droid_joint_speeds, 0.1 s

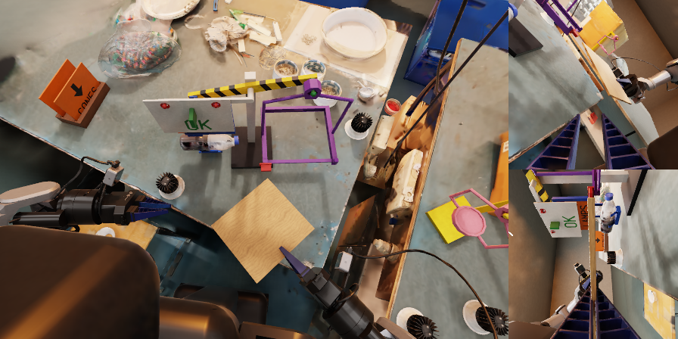R joints 26 -86 46 -108 -30 -70 0, 181 -234 125, 68 73 0, 1 -1 -100, 5. L joints -17 76 -52 -111 -3 -44 -5, 249 75 126, 16 -98 -7, -62 -16 77, 28. Camera 146 -165 762, 35 4 -94, 11 -99 0

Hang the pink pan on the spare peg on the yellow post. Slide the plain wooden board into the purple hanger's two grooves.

[0.64, 0.38, -0.13, -0.27, -0.78, -0.09, -0.78, 1.00, 0.21, -0.39, 0.39, -0.54, -0.60, 1.19, 1.26, 0.73]
